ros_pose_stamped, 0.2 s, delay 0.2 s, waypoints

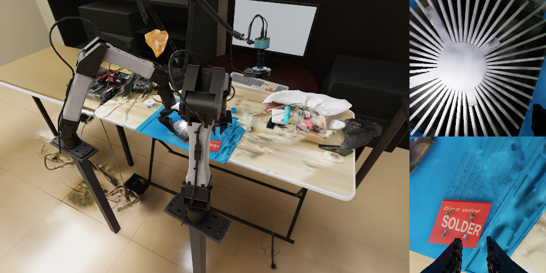R 328 -199 73, 9 5 -99, 54 -84 1, 22. L 325 -1 32, -5 -39 -92, -100 3 4, 93. Camera -328 -538 702, 64 39 -66, 52 -85 0
right_pose: {position: {x: 0.3275, y: -0.1994, z: 0.0733}, orientation: {x: -0.958, y: -0.282, z: -0.051, w: 0.009}}
right_gripper: {position: 0.0224}
left_pose: {position: {x: 0.3247, y: -0.0007, z: 0.0316}, orientation: {x: 0.684, y: -0.701, z: 0.125, w: 0.157}}
left_gripper: {position: 0.0934}

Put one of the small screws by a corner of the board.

right_pose: {position: {x: 0.3333, y: -0.1945, z: 0.0499}, orientation: {x: -0.950, y: -0.311, z: -0.035, w: 0.001}}
right_gripper: {position: 0.0214}
left_pose: {position: {x: 0.3264, y: 0.0138, z: 0.0845}, orientation: {x: 0.679, y: -0.706, z: 0.136, w: 0.149}}
left_gripper: {position: 0.0937}
